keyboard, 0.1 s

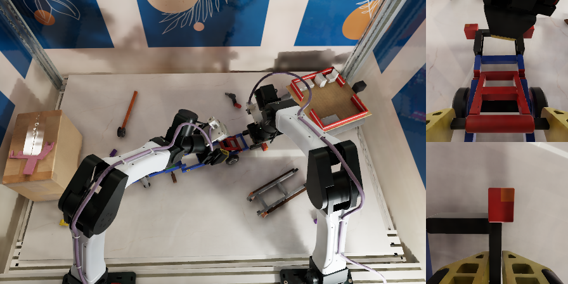R 158 865 490, -10 97 23, 93 1 36, 8. L 30 826 442, 76 57 31, 37 1 -93, 67. Camera 905, 0 88 48, 100 0 0

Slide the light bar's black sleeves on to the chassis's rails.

R> x8 L> x41
